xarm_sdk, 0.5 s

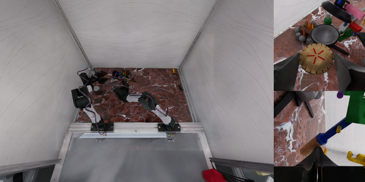R 422 89 70, 96 -6 -27, 26 -6 96, 0. L 451 306 184, 60 -80 -2, -80 -60 -1, 56. Camera -178 4 964, 51 -1 -86, 0 -100 1
right.set_servo_cartesian([422.0, 89.2, 70.4, 105.5, -2.2, 85.6])
right.set_gripper_position(0)
left.set_servo_cartesian([450.9, 306.2, 184.2, -153.3, -88.6, -80.2])
left.set_gripper_position(534)

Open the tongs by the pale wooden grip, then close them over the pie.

right.set_servo_cartesian([430.8, 89.2, 56.6, 106.4, -1.4, 86.1])
left.set_servo_cartesian([450.9, 306.2, 184.2, -153.7, -88.6, -79.7])
left.set_gripper_position(145)
